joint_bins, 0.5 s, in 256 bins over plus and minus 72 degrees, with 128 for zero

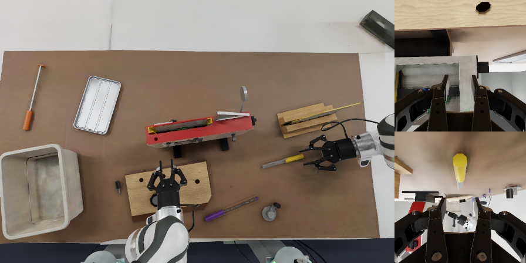R joints -18 24 -10 -116 46 88 28, 456 -427 69, -21 85 -48, -97 -24 0, 47. L joints -28 -4 -27 -148 100 131 40, 437 110 109, 88 12 -46, -12 99 2, 37. Camera 451 16 885, 13 -3 -99, -1 -100 3

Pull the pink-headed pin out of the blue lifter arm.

128 128 128 128 128 128 128 138 128 128 128 128 128 128 128 109
